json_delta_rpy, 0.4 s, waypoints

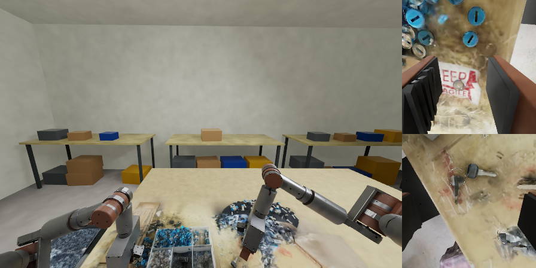R 538 -175 117, 0 24 -97, 88 -45 -11, 72. L 504 257 70, 1 6 -100, -100 -7 -2, 31. Base. Camera 126 -2 634, 98 0 -21, 0 -100 1

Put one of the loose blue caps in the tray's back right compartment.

{"right": {"position": {"x": 0.1, "y": 0.2, "z": 0.2}}, "left": {"position": {"x": -0.6, "y": -0.1, "z": -38.1}, "rotation": {"roll": 0.0, "pitch": -0.2, "yaw": -0.7}, "grip": 0.42}, "base": {"forward": -0.3, "left": 0.1, "turn_left": 0.0}}
